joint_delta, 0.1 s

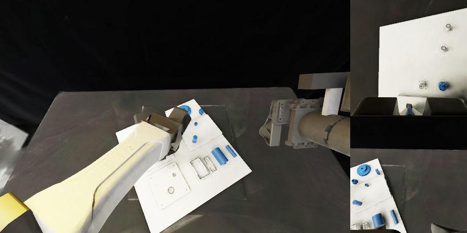R joints 0 72 70 -41 0 1, 336 -247 208, 73 0 -69, 0 -100 -1, 74. L joints -32 117 89 -58 -33 -49, 346 107 41, 33 43 -84, 36 -88 -31, 7. Camera 173 26 553, 56 -3 -83, -7 -100 -1

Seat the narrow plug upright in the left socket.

L504503495525508504493
